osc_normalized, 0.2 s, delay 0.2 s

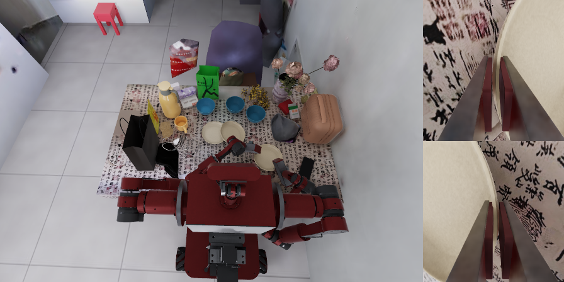R 308 -327 70, 49 7 -87, -78 -41 -47, 4. L 425 -199 71, 13 -58 -80, -32 -79 52, 5. Camera -169 49 1375, 46 3 -89, 3 -100 -2

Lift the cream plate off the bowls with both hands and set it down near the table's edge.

[-0.067, -0.018, -0.040, 0.000, 0.013, -0.023, 1.00, -0.054, -0.032, -0.038, 0.001, 0.001, -0.022, 1.00]
